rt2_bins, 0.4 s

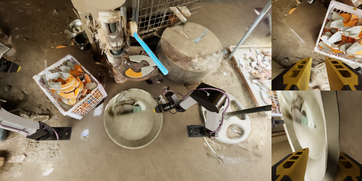R 163 -207 46, -15 71 -68, 21 -65 -73, 43. L 354 647 374, 32 -17 -93, -44 -90 1, 33. Camera 8 13 927, 35 -6 -93, -2 -100 6

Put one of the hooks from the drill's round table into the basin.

0 118 88 131 94 143 121 136 128 128 128 128 128 128 164
